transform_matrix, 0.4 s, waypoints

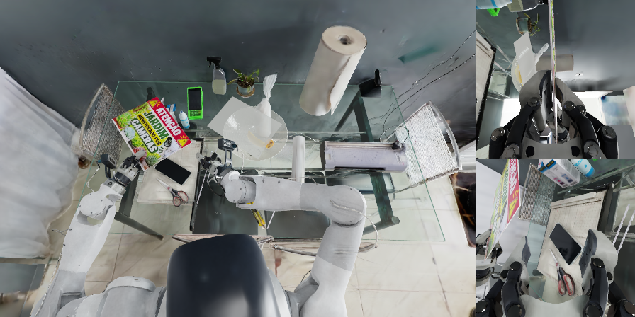R 504 114 222, 71 62 -33, 22 -64 -73, 66. L 495 343 262, 90 -44 -1, 1 -1 100, 2. Camera 77 -32 1069, 45 1 -90, 3 -100 0
right matrix: 0.672 0.222 0.707 0.504 -0.445 -0.642 0.625 0.114 0.592 -0.734 -0.332 0.222; gripper: 0.066
left matrix: 0.436 0.009 0.900 0.495 0.900 -0.012 -0.436 0.343 0.007 1.000 -0.013 0.262; gripper: 0.002

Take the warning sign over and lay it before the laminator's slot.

right matrix: 0.588 0.045 0.808 0.499 -0.760 -0.311 0.571 0.056 0.277 -0.949 -0.148 0.249; gripper: 0.065
left matrix: 0.560 0.006 0.828 0.514 0.828 -0.012 -0.560 0.281 0.007 1.000 -0.012 0.268; gripper: 0.000
